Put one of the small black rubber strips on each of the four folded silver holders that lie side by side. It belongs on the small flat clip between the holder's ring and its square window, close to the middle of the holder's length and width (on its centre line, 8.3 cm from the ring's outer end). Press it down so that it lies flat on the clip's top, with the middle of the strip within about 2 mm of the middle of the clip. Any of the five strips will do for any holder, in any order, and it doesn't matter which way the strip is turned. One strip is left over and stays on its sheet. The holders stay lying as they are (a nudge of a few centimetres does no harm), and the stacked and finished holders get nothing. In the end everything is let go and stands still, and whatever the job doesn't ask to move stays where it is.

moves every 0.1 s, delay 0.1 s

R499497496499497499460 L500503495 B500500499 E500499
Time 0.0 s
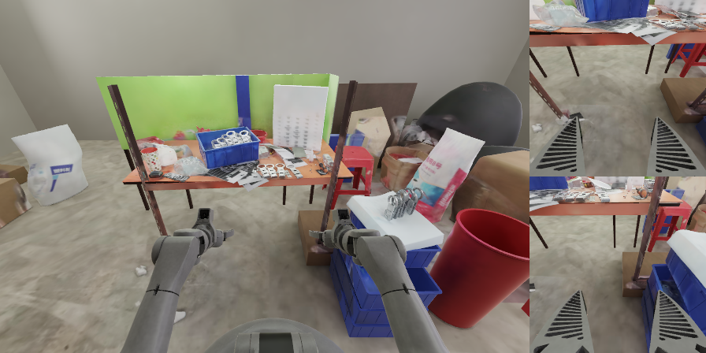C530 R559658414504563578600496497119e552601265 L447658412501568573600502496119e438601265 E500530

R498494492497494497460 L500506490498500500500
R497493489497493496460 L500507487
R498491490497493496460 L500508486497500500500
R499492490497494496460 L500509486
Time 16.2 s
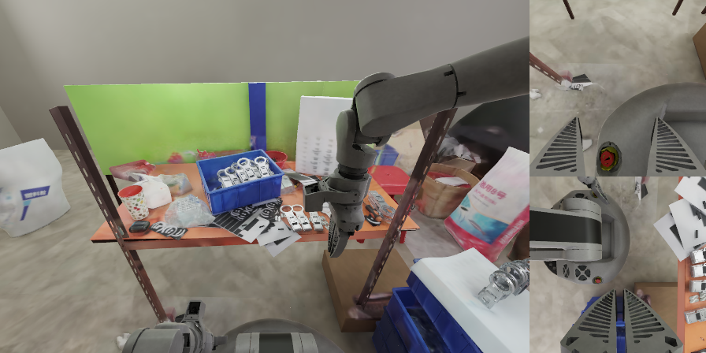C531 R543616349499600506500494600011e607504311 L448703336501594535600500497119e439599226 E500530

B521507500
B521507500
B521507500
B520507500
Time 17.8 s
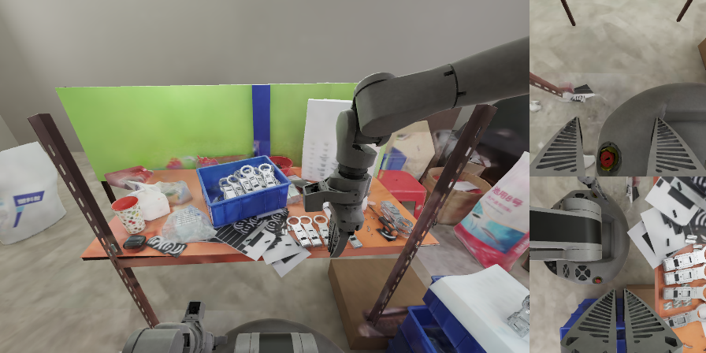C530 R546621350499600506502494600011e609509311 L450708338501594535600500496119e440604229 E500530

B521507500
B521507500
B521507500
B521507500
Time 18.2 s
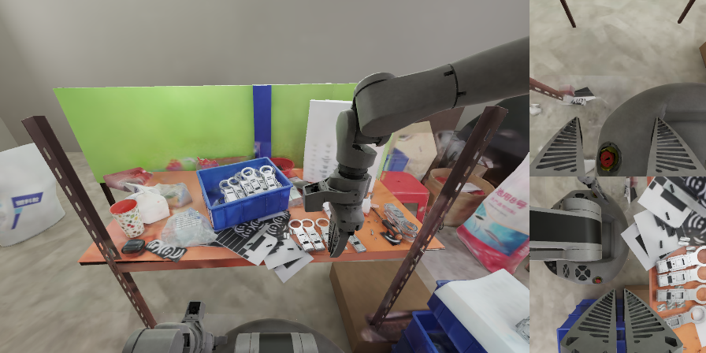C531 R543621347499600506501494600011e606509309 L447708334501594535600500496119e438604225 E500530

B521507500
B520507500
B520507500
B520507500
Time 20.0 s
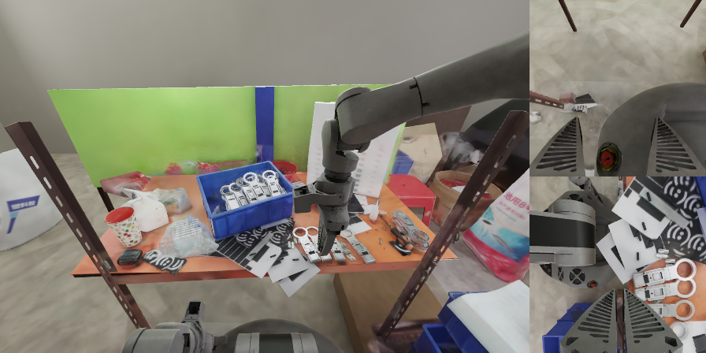C531 R536629360499600505498494600011e596510319 L449706337501593535600500496119e440602228 E500530

R459544527501493500500e452521522
R470530516500495500500e466516513
R485514505e484508505
R496505499
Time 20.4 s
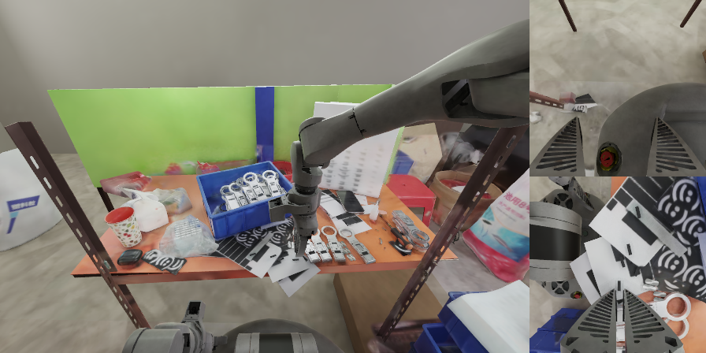C531 R524641368498600506491493599011e583515325 L449706337501593535600500496119e440602228 E500530

R500502498
R500502498
R500502498
R501502498
R501501499
hold
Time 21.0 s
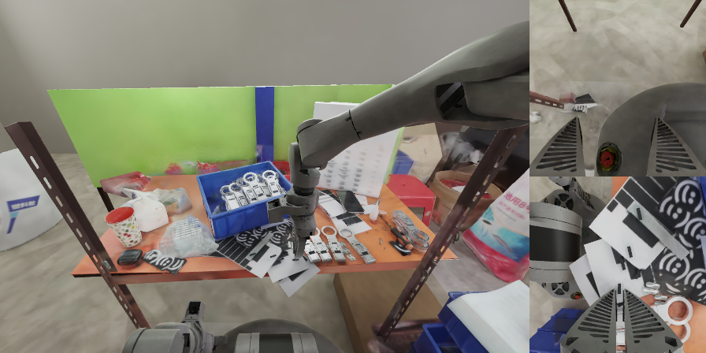C531 R524641368499600506491494599011e582516326 L449706337501593535600500496119e440602228 E500530

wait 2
R500504500
R500507500501501501500
R500507501
R501505500
R500504501
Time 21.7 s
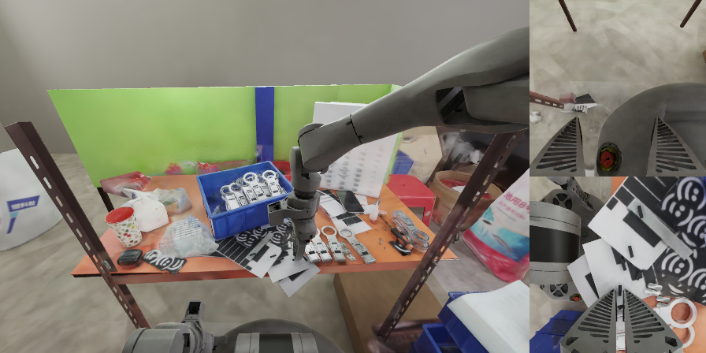C531 R524644367498600506491494599011e582518326 L449706337501593535600500496119e440602228 E500530

R500504502
R500504502
R500503502
R500503502
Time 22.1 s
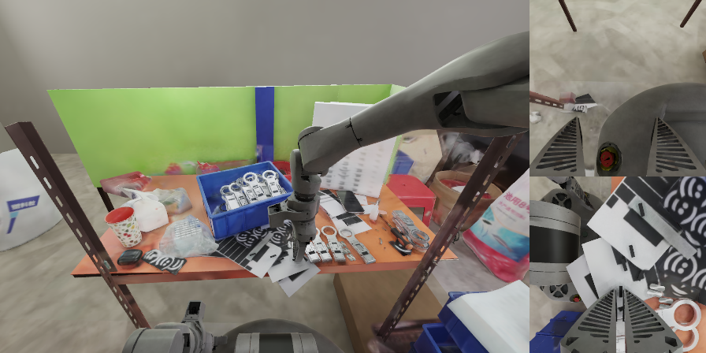C531 R524645367498600506492494599011e582519326 L449706337501593535600500496119e440602228 E500530

R500503502
R500502502
R500500503
R500499503
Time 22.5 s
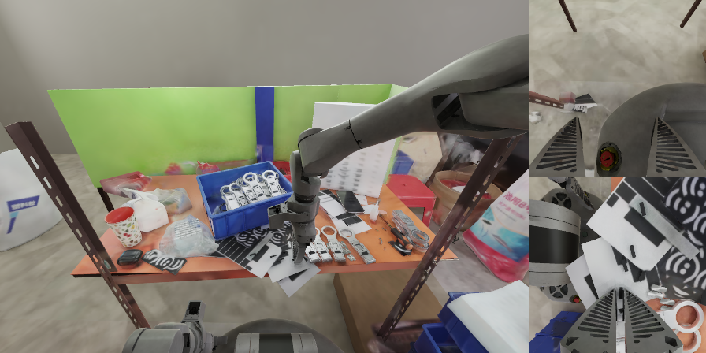C531 R524646367498600506492494599011e582519326 L449706337501593535600500496119e440602228 E500530

R500499502
R500500501
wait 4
R500501501
hold
R500501500
R500502500
R500502500
R500502500500500500488
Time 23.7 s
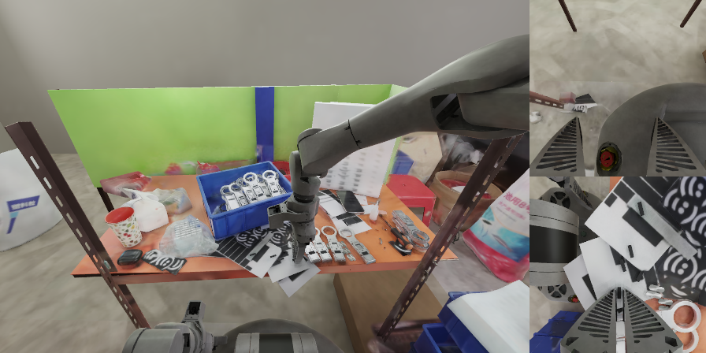C531 R524646368498600507492493599011e582519326 L449706337501593535600500496119e440602228 E500530

R500502500500500500488
R500501500
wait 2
R500495500
R500489500
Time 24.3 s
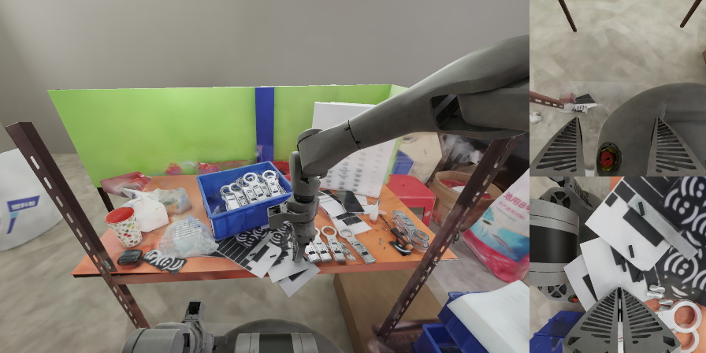C531 R524646368498600507491493599004e582519326 L449706338501593536600500496119e440602228 E500530

R501481501
R502476500
R500483500
R499492501
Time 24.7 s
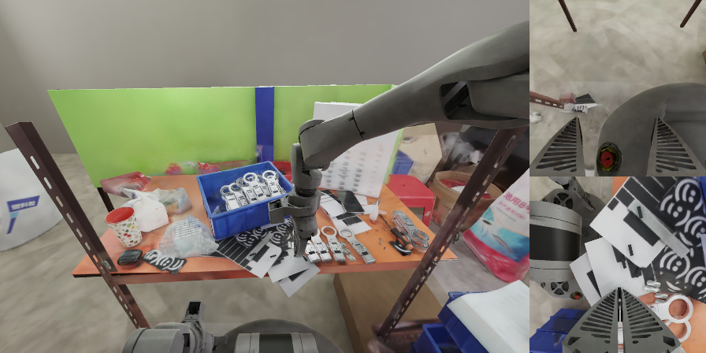C531 R525641368498600507491493599004e583515325 L449706338501593536600500496119e440602228 E500530

R499498499
R499498499
R498498500
R498498500
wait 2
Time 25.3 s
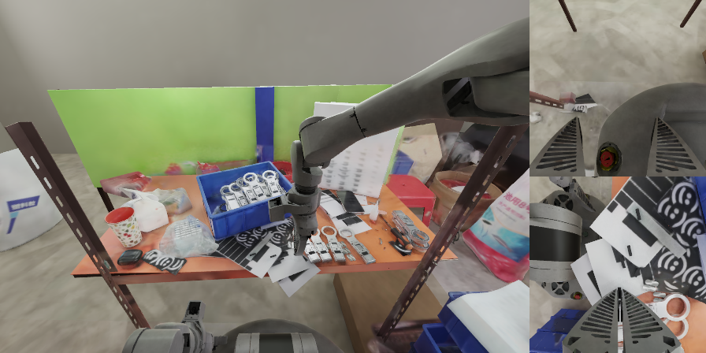C531 R524639368498600507491493599004e583515325 L449706338501593536600500496119e440602228 E500530

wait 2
R501500506e499501501
R504501521500497502496e500503501
R510502535500492502496e501505501
R521503538500489500496e501507501
R527501532500488498496e501506501
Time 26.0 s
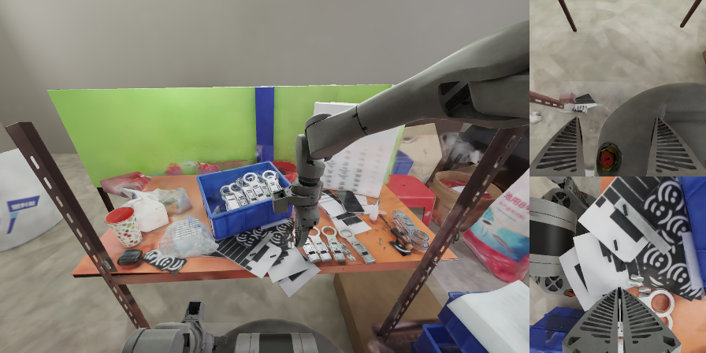C531 R528639377496600507485493599004e583515325 L449706338501593536600500496119e440602228 E500530

R523501520499491498496e501504500
R511502508499496499496e500502501
R503504501
R501504498
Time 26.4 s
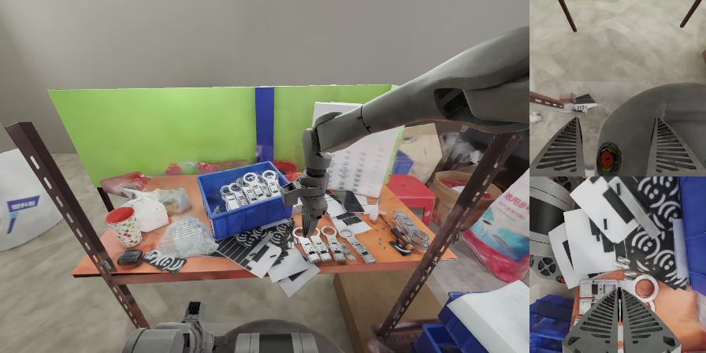C531 R534638385497600506477493597004e584517325 L449706338501593536600500496119e440602228 E500530

R502504498
R502504498
R502504498
R500502499
hold
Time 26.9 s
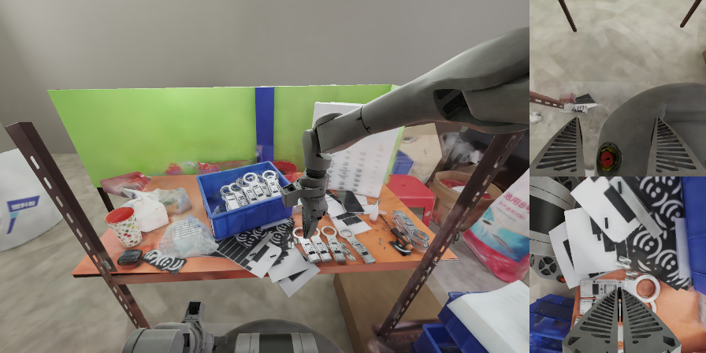C531 R535639384497600506476494597004e584517325 L449706338501593536600500496119e440602228 E500530

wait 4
R501505501
R502509501
R502509501
R502507501
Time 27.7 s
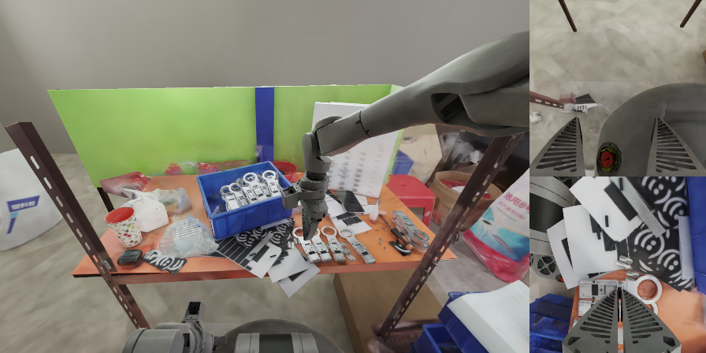C531 R535641384497600506476494597004e583518325 L449706338501593536600500496119e440602228 E500530

R501506501
R501506501501501500496
R501505501
R502505500
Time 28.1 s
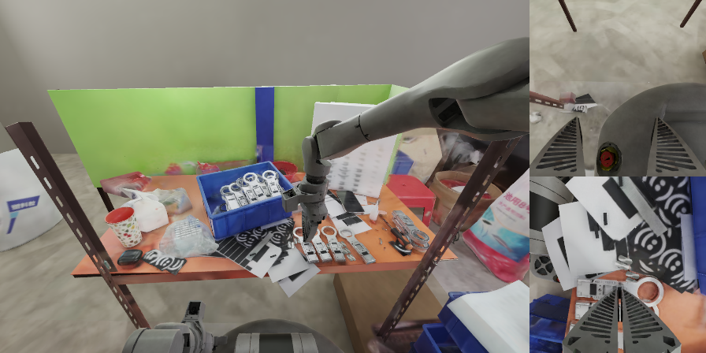C531 R535643385497600506476493597004e583519326 L449706338501593536600500496119e440602228 E500530

R502504500
R502503501
R502503501
R502502501
